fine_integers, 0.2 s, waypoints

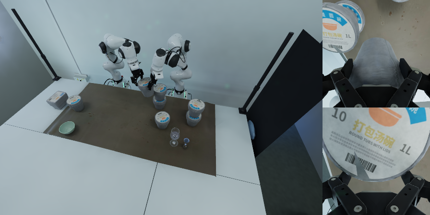R 423 89 369, 4 20 -98, 97 -23 -1, 88. L 450 212 374, -6 -25 -97, 98 -22 -1, 88. Camera 1379 522 1171, -66 -16 -74, -24 97 0
42317,8920,36929,-23492,-18601,-2395,8760,45025,21186,37409,23163,18566,-3117,8760

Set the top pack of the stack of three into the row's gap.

44990,6743,34612,-23234,-18366,-3015,8760,47426,16925,34705,23422,18278,-3021,8760
